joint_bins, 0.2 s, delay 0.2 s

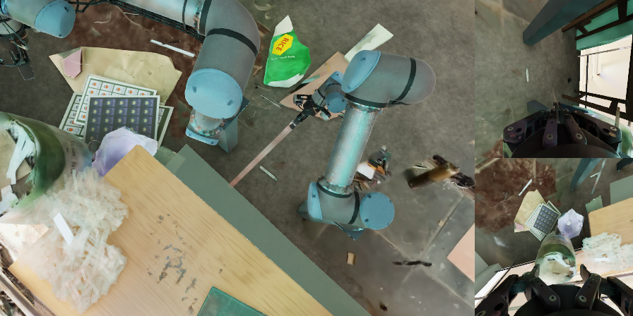R joints 22 -100 95 -102 -75 -45, 370 -709 1185, 35 -17 -92, 35 94 -4, 88. L joints -60 -37 115 -131 -65 -64, -187 -63 563, 68 -11 -72, 73 -2 69, 4. Camera 285 -5 1968, -13 -11 -99, -65 76 0

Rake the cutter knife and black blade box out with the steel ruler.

128 128 128 128 128 128 254 138 138 133 128 153 137 0
